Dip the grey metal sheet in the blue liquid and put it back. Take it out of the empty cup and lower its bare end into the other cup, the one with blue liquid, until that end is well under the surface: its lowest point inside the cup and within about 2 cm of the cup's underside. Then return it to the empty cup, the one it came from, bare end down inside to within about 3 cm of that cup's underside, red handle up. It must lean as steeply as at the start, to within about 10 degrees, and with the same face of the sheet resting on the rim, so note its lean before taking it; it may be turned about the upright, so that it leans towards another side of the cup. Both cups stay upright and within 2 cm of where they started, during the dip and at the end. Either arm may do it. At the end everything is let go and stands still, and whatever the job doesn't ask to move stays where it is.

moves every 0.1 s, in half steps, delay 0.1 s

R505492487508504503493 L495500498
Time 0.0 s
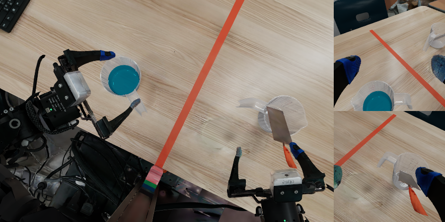C583 R550646252497541591599489509092e532607157 L486635282585523548549503413092e412607215

R512484474512508503493 L485502496
R519484462516512506488 L477502493
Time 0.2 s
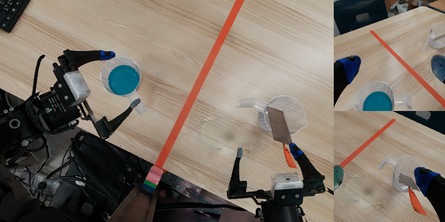C583 R550644251497537593599489507088e531606156 L486635282585522548549503413092e412607215

R521482461524514508491 L471504490
R522486458525516510488 L466506490e478466500
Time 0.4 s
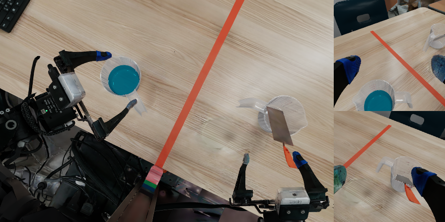C583 R552641247500528596600492502080e528604154 L484634282585522548549503413092e411605214

R524490457523518511492e489482487 L466508490e477464502
R529496459522518509488e497488493 L465508488
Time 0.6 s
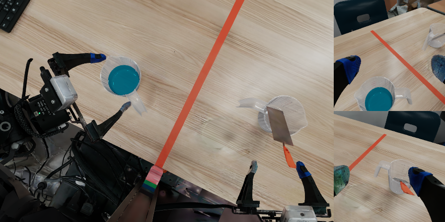C583 R555638242507516599600497493071e526602152 L481634280585522548548503412092e409602214

R529502459522514509491 L466508490
R528516471522514509488 L467508491
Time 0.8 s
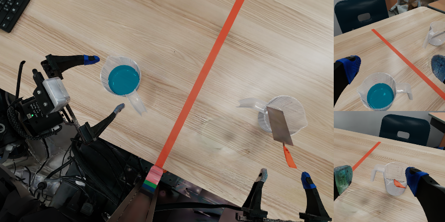C583 R557637239511509599599500489064e525601152 L478635280585522548549503413092e408600213

R525526483520514508492 L471506492
R522524494516510506500 L476506492
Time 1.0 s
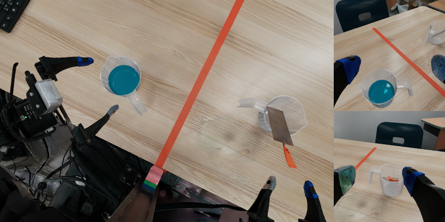C583 R560638236516501599599504484057e525603153 L476635279585522548549503413092e407598213

R517522498511506504491e516518515 L484506494e487480506
R512520501506504504491e517514512 L487506495e488482508
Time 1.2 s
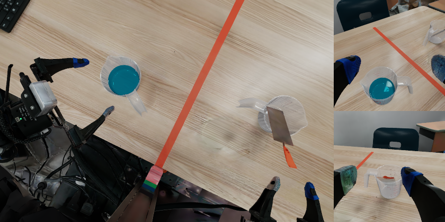C583 R562641236520495598598508481051e525606155 L474635279585522548549503413092e406596213

R508518503504502503495 L491504495
R509514505505504502500 L491504495
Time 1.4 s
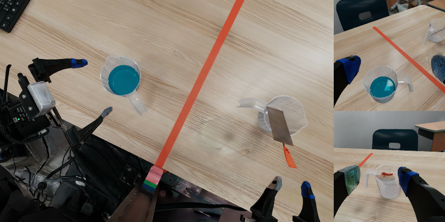C583 R562642236520494598598509480047e526607156 L473635278585522548548503413092e406595213

R509514505505504502500 L492504497
R509516505505504502500 L490504498
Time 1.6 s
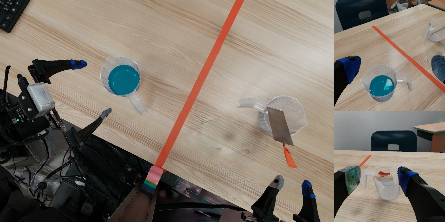C583 R564643236523492597597510478046e527609158 L473635278585522548549503413092e406595213

R506512504 L490504498
R501506502e511502504 L493504499
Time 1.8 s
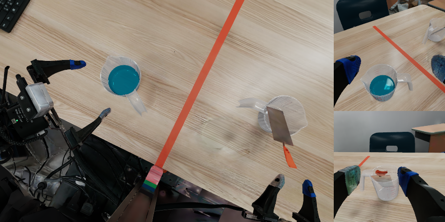C583 R564644237524491597597511477046e527610158 L472635278585522548549503413092e405595213

Re511498499 L495502498
L495502498
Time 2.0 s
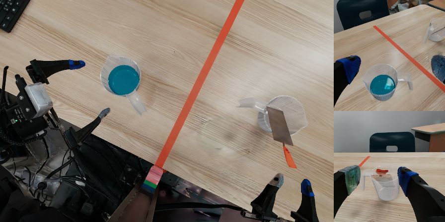C583 R564645237524490597597512477046e527610159 L472635278585522548549503413092e405594213

L497502499
hold
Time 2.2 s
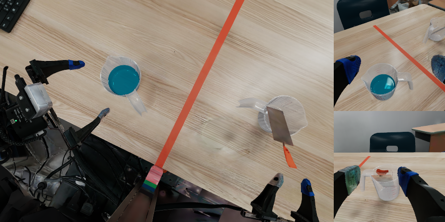C583 R564645237523490597597511478046e528610159 L472635278585523548549503413092e405594213

L497502499
L497502499
L497502499
L497502499
L497502499
L497502499
L497502499
hold
R502514513
R503528525
R506528535502500499489
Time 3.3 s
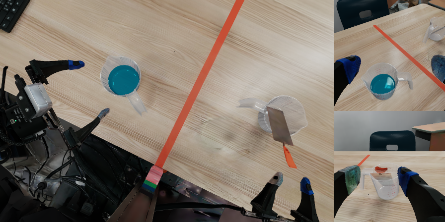C583 R564647238523491597597511478046e528611160 L472635278585523548549503413092e405594213

R506524535503500501489
R505516529501500502491
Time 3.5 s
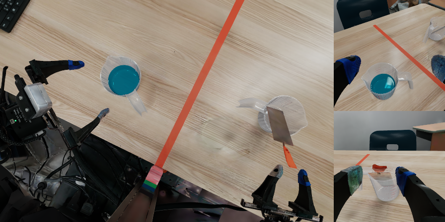C583 R565650242523490597597511478039e530614163 L472635278585523548549503413092e405594213

R501510521
R499506512500500500466
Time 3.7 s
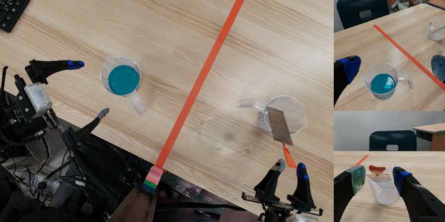C583 R566651244523490597597511478033e530616166 L472635278585523548549503413092e405594213

R498504505500500500467
R499502503500502500483
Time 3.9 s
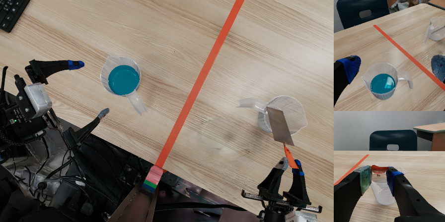C583 R566651245522490597597511479017e530616166 L472635278585523548549503413092e405594213

R499500503500502500484
R499502503500500500484
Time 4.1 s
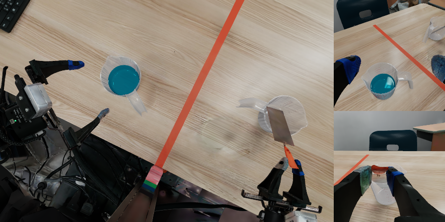C583 R566651245523490597597511478017e530617166 L472635278585523548549503413092e405594213

R497476495
R494450487
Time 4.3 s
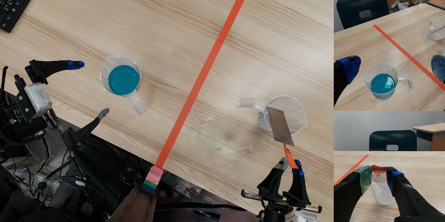C583 R565651245523490597597511478017e530616166 L472635278585523548549503413092e405594213

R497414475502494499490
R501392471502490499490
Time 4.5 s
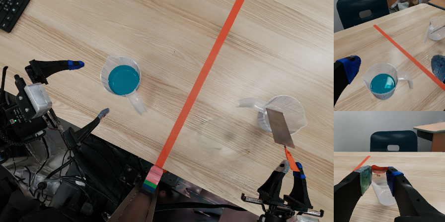C583 R565645243522491597597512479017e529612161 L472635278585523548549503413092e405594213

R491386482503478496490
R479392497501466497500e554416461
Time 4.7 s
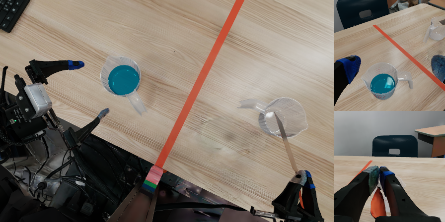C583 R565634240518490598598511483000e531605156 L472635278585523548549503413092e405594213

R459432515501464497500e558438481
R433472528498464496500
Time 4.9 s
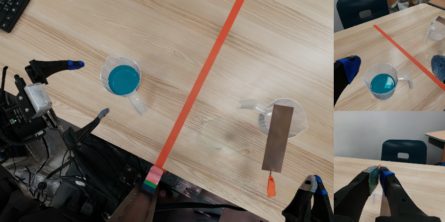C583 R562623241503490599600510498000e537597152 L472635278585523548549503413092e405594213

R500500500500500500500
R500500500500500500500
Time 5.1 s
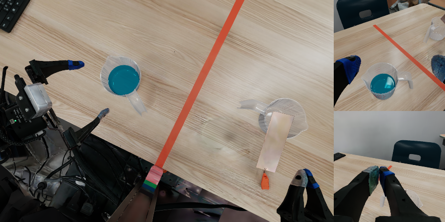C583 R559623242498490599599510503000e539596152 L472635278585523548549503413092e405594213

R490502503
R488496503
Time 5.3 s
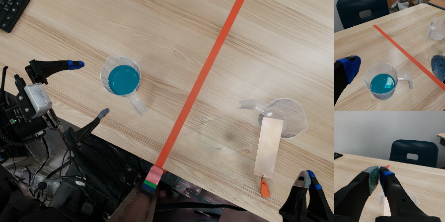C583 R560623242499491600600510502000e539596152 L472635278585523548549503413092e405594213

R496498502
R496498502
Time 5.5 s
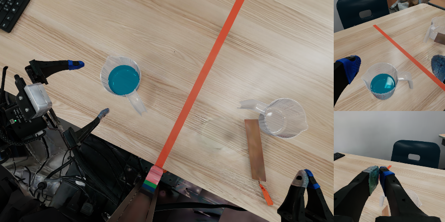C583 R559623242498490600600510503000e539596152 L472635278585523548549503413092e405594213

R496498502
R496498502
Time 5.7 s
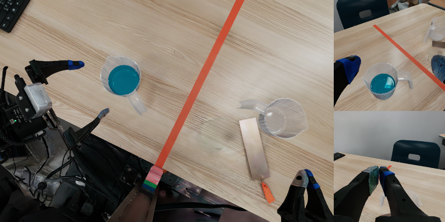C583 R559623242498490600600510503000e539596152 L472635278585523548549503413092e405594213

R500524491495496498514
R501550479488494497512
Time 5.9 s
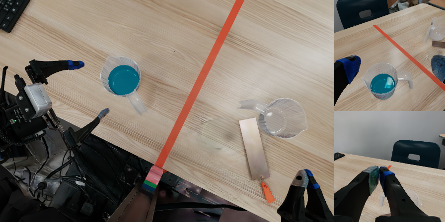C583 R558624242497491600599509504002e539596152 L472635278585523548549503413092e405594213

R508566471480494494525
R510566471478492491518e533486509
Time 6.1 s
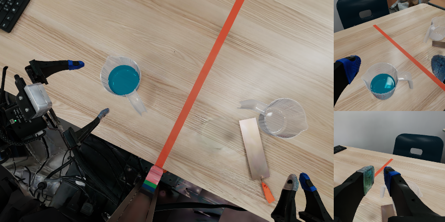C583 R558630239494497600599508506016e540595153 L472635278585523548549503413092e405594213

R510556475480494492509e536486509
R508558476479494493518
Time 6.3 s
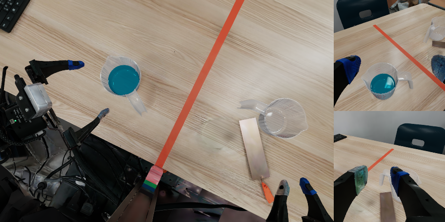C583 R559636236491505600599506508028e543594153 L472635278585523548549503413092e405594213

R508564474477492493517
R509556478481494493508
